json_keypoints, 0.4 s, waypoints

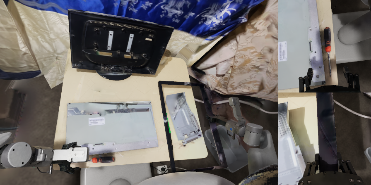R 334 -493 98, 57 -3 -82, -4 -100 0, 40. L 194 237 142, -4 -57 -82, -100 6 0, 70. Camera 147 195 856, 39 -31 -87, -13 -95 28
{"right": {"points": [265.8, -490.2, 196.8, 335.4, -463.7, 98.0, 332.9, -523.3, 98.3]}, "left": {"points": [198.8, 305.3, 240.8, 149.5, 239.5, 142.5, 239.4, 233.8, 142.5]}}

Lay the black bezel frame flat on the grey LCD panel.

{"right": {"points": [312.7, -369.6, 196.2, 374.0, -337.0, 97.9, 380.9, -355.7, 98.0]}, "left": {"points": [198.8, 305.1, 240.7, 149.4, 239.5, 142.2, 239.6, 233.9, 142.2]}}
